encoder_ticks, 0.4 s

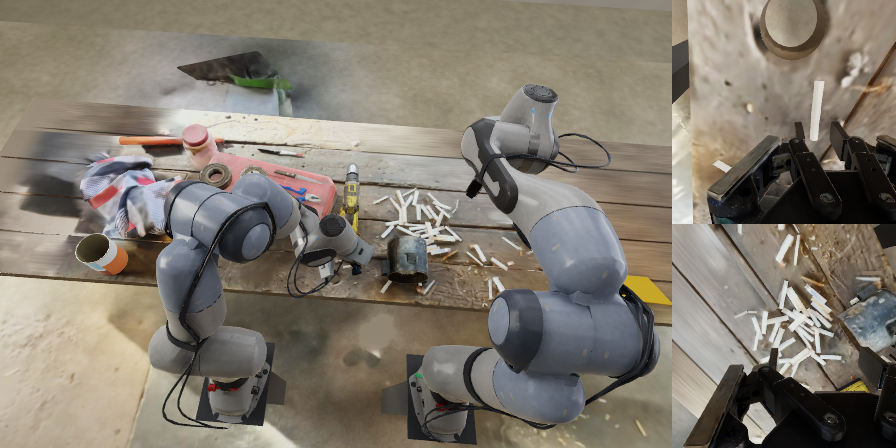R joints -1 -9 -3 -120 0 111 -61, 502 -347 338, -1 1 -100, -83 56 1, 78. L joints 0 26 -31 -144 41 178 4, 365 -34 17, 8 -26 -96, 95 30 0, 32. Camera -96 30 1200, 46 2 -89, 8 -100 2
2031,1942,2010,680,2049,3309,1358,78,2054,2338,1692,405,2516,4071,2099,32

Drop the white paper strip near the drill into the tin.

2031,1942,2010,680,2049,3309,1358,78,2053,2351,1695,412,2517,4074,2103,22
